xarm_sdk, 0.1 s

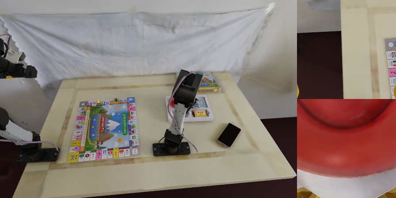R 255 -487 33, 3 -3 -100, 71 -70 5, 39. L 275 390 328, 52 0 -85, -1 -100 0, 94. Camera -437 -198 863, 70 -4 -72, -5 -100 1
right.set_servo_cartesian([255.0, -486.7, 33.0, 177.4, -0.2, 45.4])
right.set_gripper_position(349)
left.set_servo_cartesian([275.3, 390.5, 327.8, -179.7, -31.4, -0.7])
left.set_gripper_position(850)

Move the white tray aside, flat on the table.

right.set_servo_cartesian([242.6, -484.5, 15.9, 180.5, 0.6, 45.4])
right.set_gripper_position(297)
left.set_servo_cartesian([275.3, 390.5, 327.9, -179.7, -31.4, -0.8])
